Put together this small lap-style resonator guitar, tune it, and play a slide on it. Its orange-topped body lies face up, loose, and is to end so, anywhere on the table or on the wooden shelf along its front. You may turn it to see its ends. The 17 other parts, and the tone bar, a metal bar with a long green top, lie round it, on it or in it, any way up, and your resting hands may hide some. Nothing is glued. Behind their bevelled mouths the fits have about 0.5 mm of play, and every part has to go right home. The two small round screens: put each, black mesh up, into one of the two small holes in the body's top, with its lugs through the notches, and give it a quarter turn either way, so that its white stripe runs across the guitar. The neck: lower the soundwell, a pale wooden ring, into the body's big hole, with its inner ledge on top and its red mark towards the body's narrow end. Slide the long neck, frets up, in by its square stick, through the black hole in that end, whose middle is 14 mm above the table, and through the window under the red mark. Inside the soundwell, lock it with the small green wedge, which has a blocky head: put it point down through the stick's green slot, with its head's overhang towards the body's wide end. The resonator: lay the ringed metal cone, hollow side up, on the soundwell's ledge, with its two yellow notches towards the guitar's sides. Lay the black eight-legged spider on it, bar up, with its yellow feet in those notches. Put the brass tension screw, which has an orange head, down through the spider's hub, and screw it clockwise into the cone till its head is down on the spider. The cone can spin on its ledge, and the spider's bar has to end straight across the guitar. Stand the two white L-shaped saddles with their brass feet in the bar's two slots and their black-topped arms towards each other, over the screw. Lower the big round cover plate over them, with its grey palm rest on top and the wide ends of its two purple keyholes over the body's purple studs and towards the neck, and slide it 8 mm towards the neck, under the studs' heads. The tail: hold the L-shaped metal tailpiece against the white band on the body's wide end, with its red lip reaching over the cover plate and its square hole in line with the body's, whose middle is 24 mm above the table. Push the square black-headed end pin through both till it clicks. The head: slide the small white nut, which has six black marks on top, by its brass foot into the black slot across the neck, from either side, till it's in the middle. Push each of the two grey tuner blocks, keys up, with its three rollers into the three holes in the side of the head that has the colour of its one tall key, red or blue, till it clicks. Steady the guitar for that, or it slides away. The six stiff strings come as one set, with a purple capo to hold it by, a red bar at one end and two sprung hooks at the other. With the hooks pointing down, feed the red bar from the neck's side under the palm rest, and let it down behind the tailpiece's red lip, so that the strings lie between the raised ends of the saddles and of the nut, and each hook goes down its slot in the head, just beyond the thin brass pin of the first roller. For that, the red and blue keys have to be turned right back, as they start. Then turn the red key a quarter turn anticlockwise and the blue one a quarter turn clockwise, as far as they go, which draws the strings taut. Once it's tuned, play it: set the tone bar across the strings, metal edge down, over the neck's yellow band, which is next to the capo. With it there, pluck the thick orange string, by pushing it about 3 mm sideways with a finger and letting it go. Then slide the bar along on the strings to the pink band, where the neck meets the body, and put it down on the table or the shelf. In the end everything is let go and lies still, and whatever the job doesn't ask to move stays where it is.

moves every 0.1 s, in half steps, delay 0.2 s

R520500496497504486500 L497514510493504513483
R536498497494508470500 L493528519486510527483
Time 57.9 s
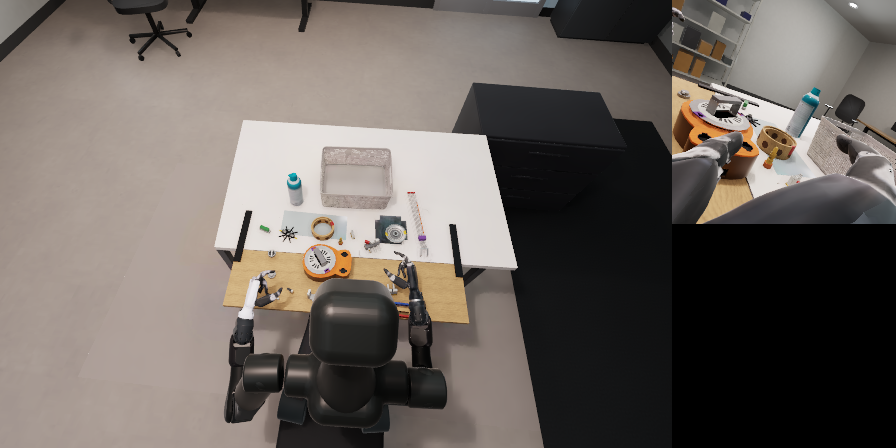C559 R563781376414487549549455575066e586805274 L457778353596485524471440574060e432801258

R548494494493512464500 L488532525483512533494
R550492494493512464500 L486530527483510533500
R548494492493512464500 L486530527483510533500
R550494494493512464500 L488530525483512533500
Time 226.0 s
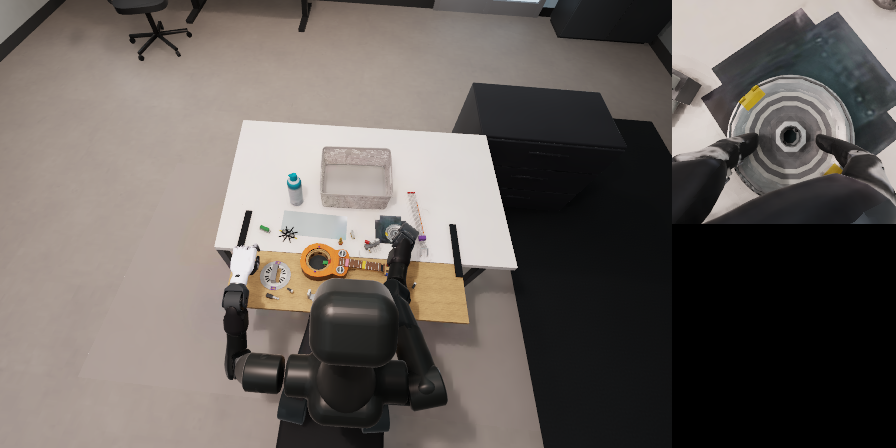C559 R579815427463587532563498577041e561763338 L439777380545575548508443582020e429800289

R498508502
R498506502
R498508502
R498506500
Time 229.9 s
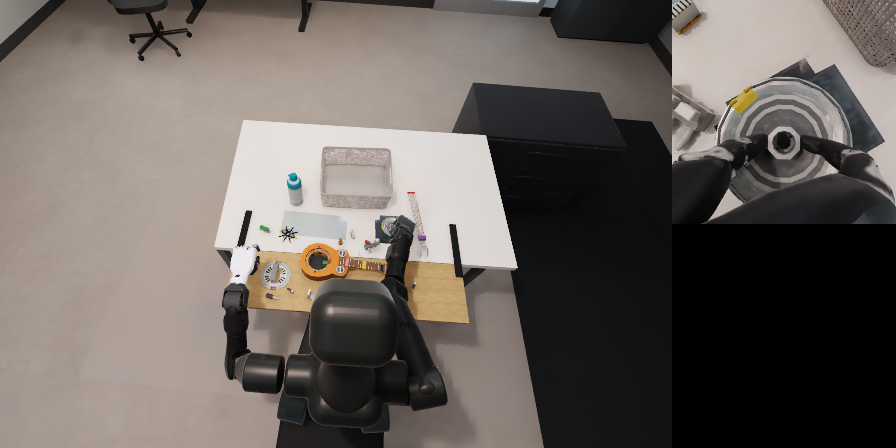C559 R569803432458585533551492586022e557761339 L439777380545575548508443582020e429800289

R423452514512470499490
R428464506510472499490
R442474503506478500490
R442478497504478500490
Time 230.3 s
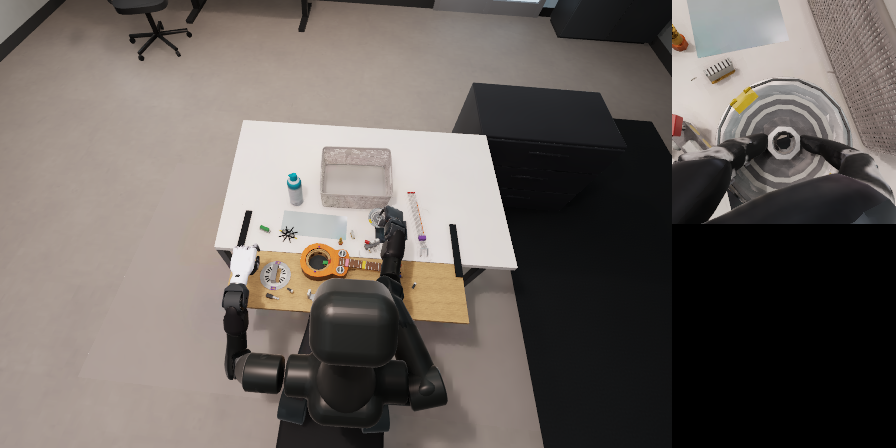C559 R554793435452583529530484594022e553759339 L439777380545575548508443582020e429800289

R435476493506474500490
R441480495506478500490
R441486489504478500490
R434486483502474500490
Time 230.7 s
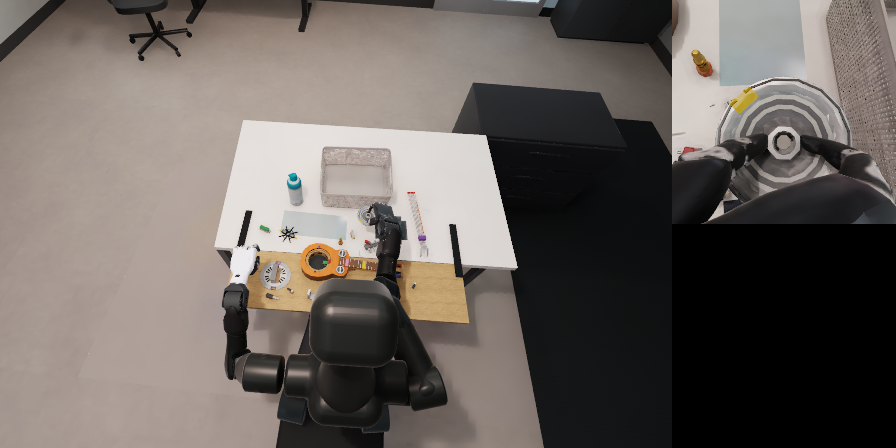C559 R542789434449583524514481597022e550759339 L439777380545575548508443582020e429800289

R443488487502478500490e500506498
R444494480502478498490e502512496
R448506472499474492490
R456508475500478496490
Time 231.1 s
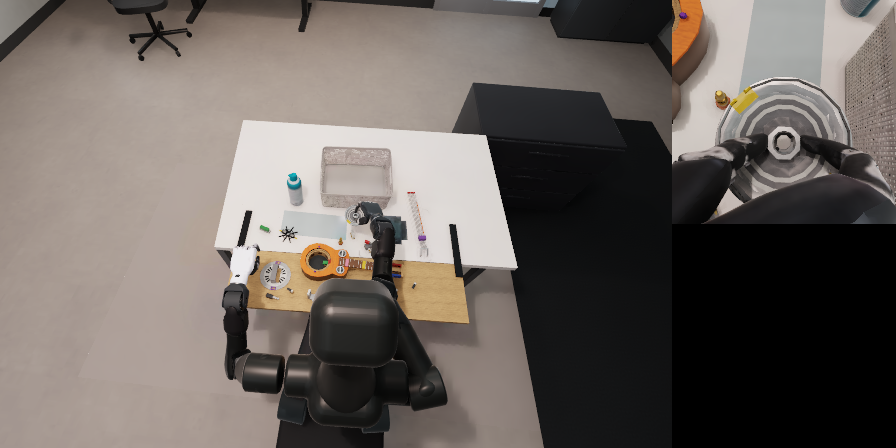C559 R529786431446583516496478598022e548759338 L439777380545575548508443582020e429800289

R452506472498478498490
R443506464498474498490
R449506470498478500490e508514495
R451512466498478498490e512516495
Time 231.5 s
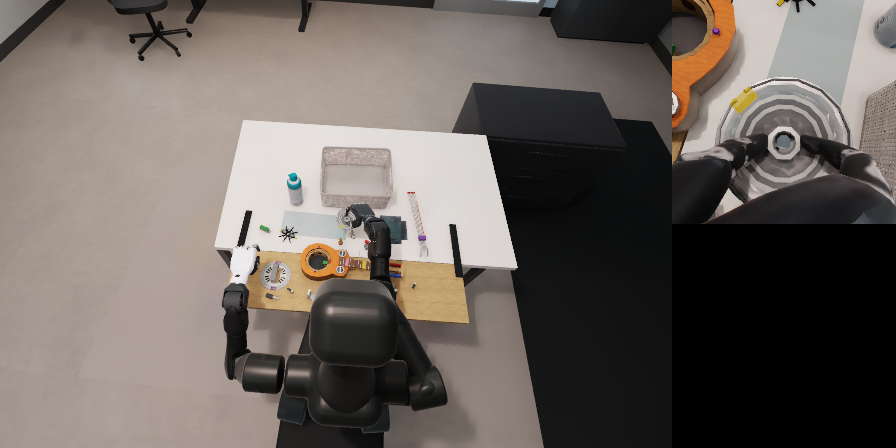C559 R519787426447585506478480595022e547761338 L439777380545575548508443582020e429800289

R461526459495476490490
R471520466496482496490
R465516463496480498490
R456520451494474496490e506514494
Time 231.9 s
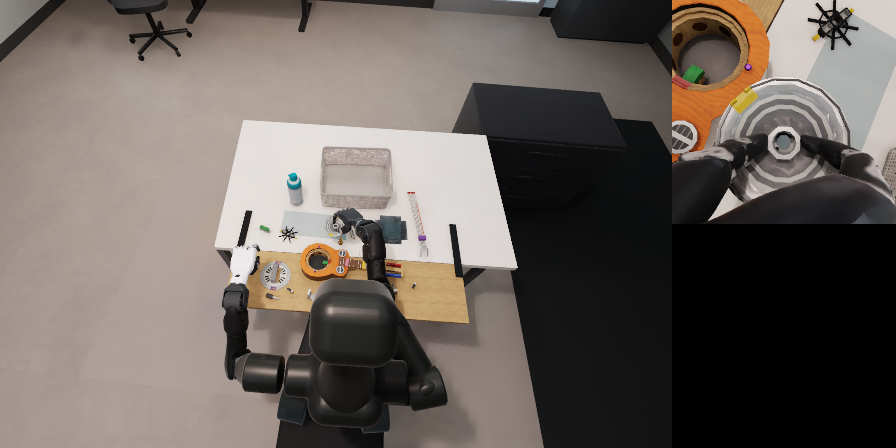C559 R510789419449586496463482591022e547763336 L439777380545575548508443582020e429800289

R458518457496478496490e510512497
R475526458495480492490
R474530450492478495490
R474524454492480497490
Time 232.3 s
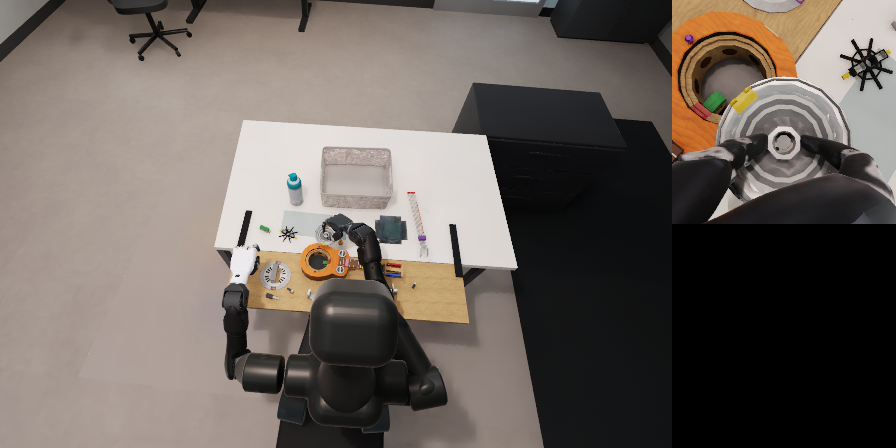C559 R500792409453587485447486584022e547765335 L439777380545575548508443582020e429800289

R474524452492480497490
R476528446492478495490
R484530453493480493490
R495532464494486494490
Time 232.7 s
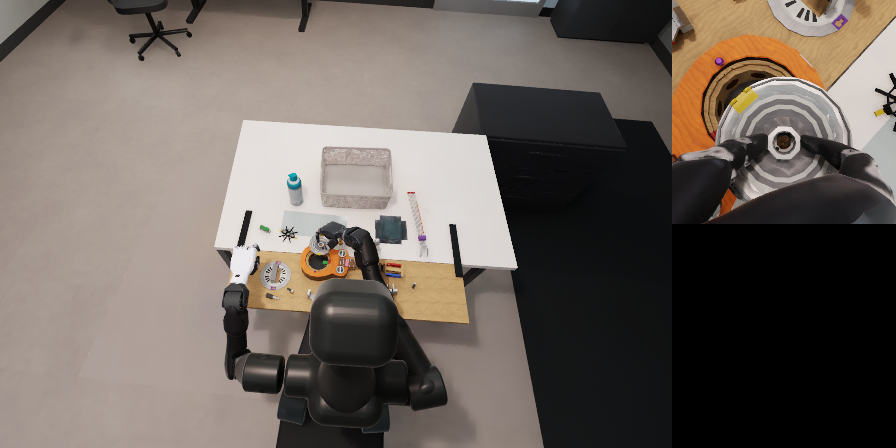C559 R493796399459587472433492574022e547767335 L439777380545575548508443582020e429800289

R500532474494490496490
R502532478496492496490
R503526484496494496490
R503516490
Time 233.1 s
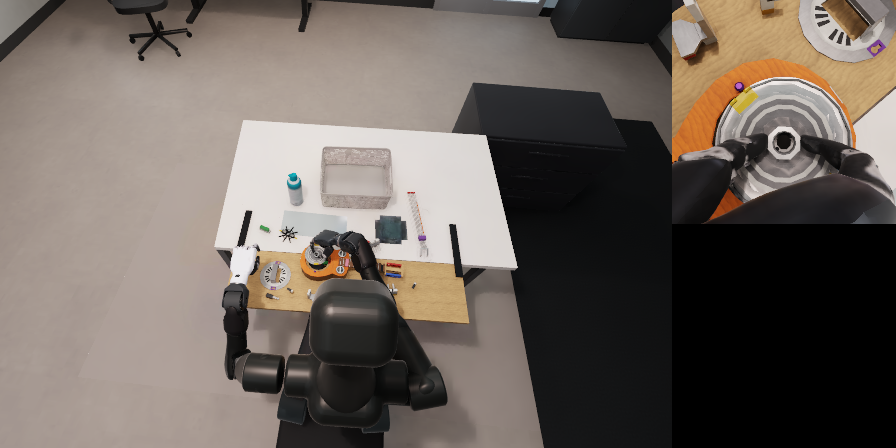C559 R491801392465587466426497567022e549768334 L439777380545575548508443582020e429800289

R504514500
R504516502e523498506
R506518502e525496506
R517522507
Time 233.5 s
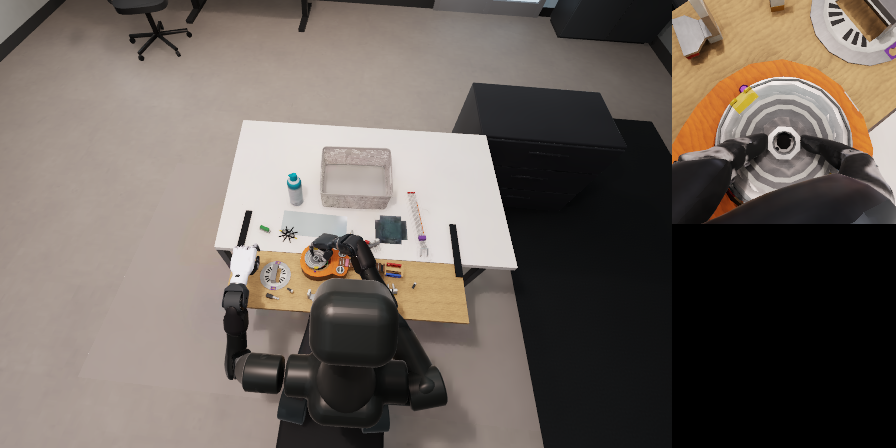C559 R489804390465586464424497565022e551768334 L439777380545575548508443582020e429800289

R513516507
R506514506
R504508504
R504502502e514496505
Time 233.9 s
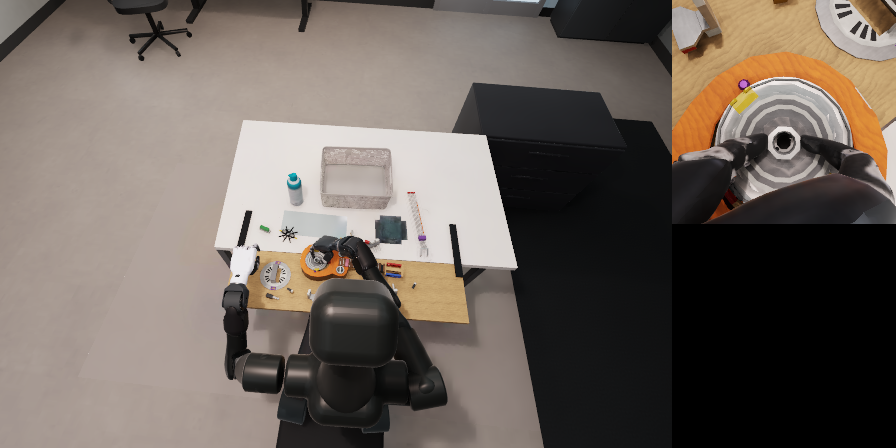C559 R491808391466587464425498566022e553768335 L439777380545575548508443582020e429800289

Re514496505
R508504503
R506502504
R506502504
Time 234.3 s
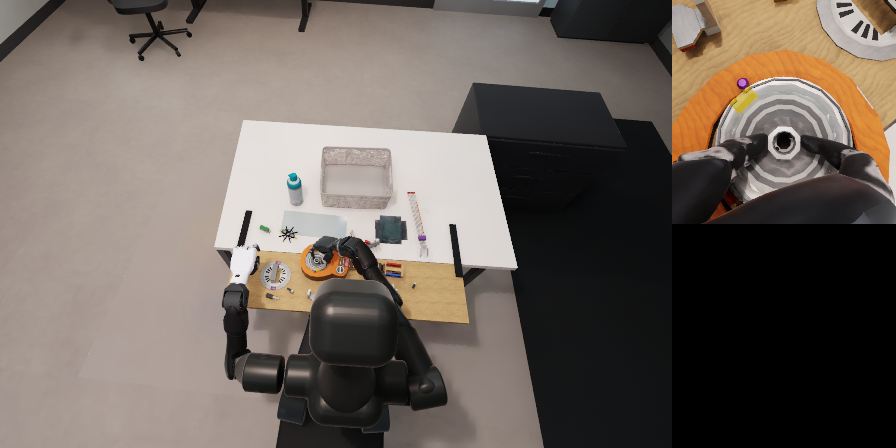C559 R491808390466587464425498566022e554767336 L439777380545575548508443582020e429800289

R504502502
hold
hold
hold
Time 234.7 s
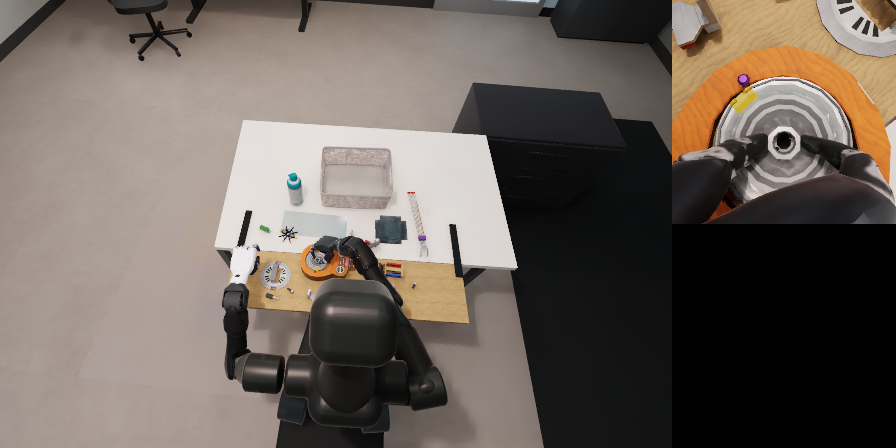C559 R492808391466587464425498566022e554767336 L439777380545575548508443582020e429800289

hold
R502500502502496500490
R504502506502492500490
R504502504502494500490
R506496506
R500496502
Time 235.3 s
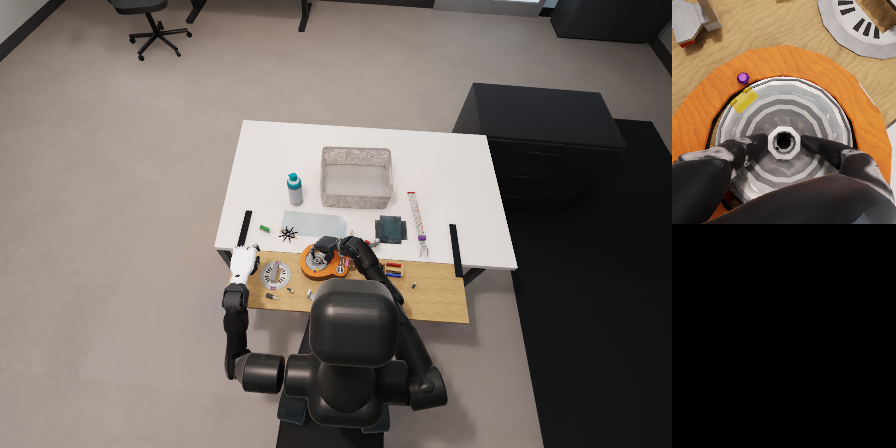C559 R492809391467587463424498565022e555766336 L439777380545575548508443582020e429800289

hold
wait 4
R502500498498506500490
R502502498496512498490
R502504496498508500490
